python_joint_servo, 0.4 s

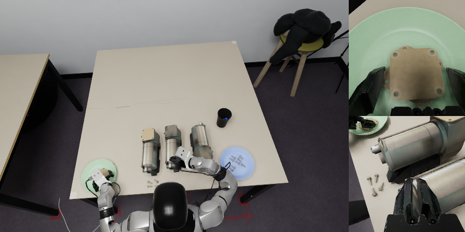R joints -54 -45 15 -30 78 70 1, 276 -1 171, 40 75 -52, 88 -48 -1, 4. L joints 4 47 28 -10 -66 46 30, 265 384 23, 66 42 -63, 55 -84 1, 81. Camera -86 -8 1174, 52 -2 -85, -7 -100 -2
right.servo_j([-0.946, -0.787, 0.256, -0.518, 1.366, 1.223, 0.013])
right.gripper.move(0.004)
left.servo_j([0.075, 0.829, 0.489, -0.168, -1.152, 0.811, 0.528])
left.gripper.move(0.081)

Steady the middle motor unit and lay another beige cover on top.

right.servo_j([-0.944, -0.831, 0.264, -0.470, 1.286, 1.189, 0.112])
right.gripper.move(0.005)
left.servo_j([0.077, 0.823, 0.474, -0.148, -1.130, 0.789, 0.502])
left.gripper.move(0.082)
